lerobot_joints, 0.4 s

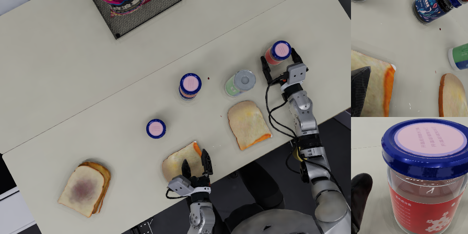R joints -25 -20 -18 34 13 2 10, 410 -303 44, 96 -14 -23, -15 -99 -1, 82. L joints 14 0 0 -47 -65 48 29, 251 71 82, 85 -32 -41, 9 -69 71, 83. Camera 339 91 986, 5 -2 -100, -45 -90 0
{"right_j1.pos": -25.4, "right_j2.pos": -19.9, "right_j3.pos": -17.9, "right_j4.pos": 33.6, "right_j5.pos": 13.4, "right_j6.pos": 2.0, "right_j7.pos": 9.5, "right_grip.pos": 99, "left_j1.pos": 14.0, "left_j2.pos": 0.5, "left_j3.pos": -0.1, "left_j4.pos": -47.4, "left_j5.pos": -65.2, "left_j6.pos": 47.8, "left_j7.pos": 29.2, "left_grip.pos": 99}

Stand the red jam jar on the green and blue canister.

{"right_j1.pos": -28.1, "right_j2.pos": -20.5, "right_j3.pos": -17.6, "right_j4.pos": 37.7, "right_j5.pos": 12.7, "right_j6.pos": 0.0, "right_j7.pos": 9.9, "right_grip.pos": 100, "left_j1.pos": 17.5, "left_j2.pos": 1.1, "left_j3.pos": 0.2, "left_j4.pos": -48.1, "left_j5.pos": -69.1, "left_j6.pos": 45.1, "left_j7.pos": 31.0, "left_grip.pos": 100}
